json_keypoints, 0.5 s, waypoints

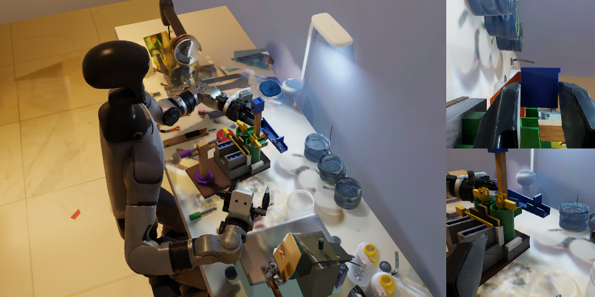R 236 -196 174, 62 79 -2, 79 -62 0, 69. L 373 78 97, 61 -79 -6, 1 -6 100, 22. Camera -43 -771 1028, 22 63 -75, 94 -33 0
{"right": {"points": [161.7, -291.0, 176.4, 200.6, -169.0, 174.4, 270.7, -223.9, 174.5]}, "left": {"points": [299.5, 172.9, 104.1, 372.8, 76.6, 118.3, 372.4, 79.3, 76.2]}}

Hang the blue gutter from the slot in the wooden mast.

{"right": {"points": [161.8, -291.1, 176.4, 200.1, -168.7, 174.4, 271.3, -224.4, 174.5]}, "left": {"points": [294.6, 172.5, 103.6, 368.1, 77.3, 107.4, 368.0, 78.5, 87.4]}}
